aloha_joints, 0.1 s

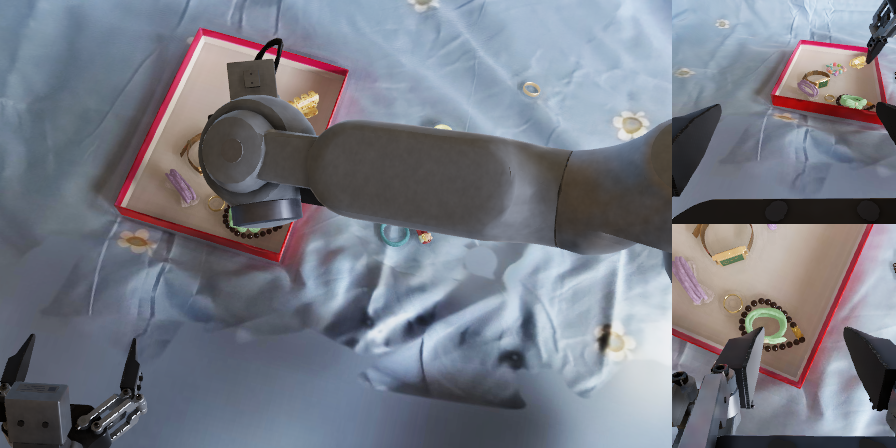R joints 17 77 -70 74 139 -17 63, 610 24 118, 42 -1 -91, 0 -100 1, 54. L joints 100 -72 -31 -129 -12 12 -1, 418 213 191, 95 -15 -26, -16 -99 -1, 98. Camera 101 6 997, 45 -5 -89, -12 -99 0
[1.754, -1.257, -0.539, -2.246, -0.206, 0.204, -0.014, 1.00, 0.300, 1.344, -1.226, 1.299, 2.420, -0.291, 1.108, 0.55]

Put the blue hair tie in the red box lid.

[1.754, -1.257, -0.539, -2.246, -0.206, 0.204, -0.014, 1.00, 0.297, 1.333, -1.232, 1.313, 2.430, -0.232, 1.123, 0.55]
